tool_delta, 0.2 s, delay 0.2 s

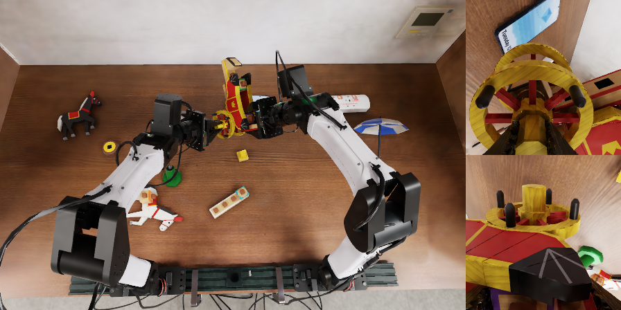R 52 681 392, -64 73 24, 23 48 -85, 47. L -33 695 388, 69 55 48, 6 -70 71, 19. Camera 860, 1 92 39, 100 -1 0

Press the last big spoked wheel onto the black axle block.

R497500500500498500454 L500500500500500500481
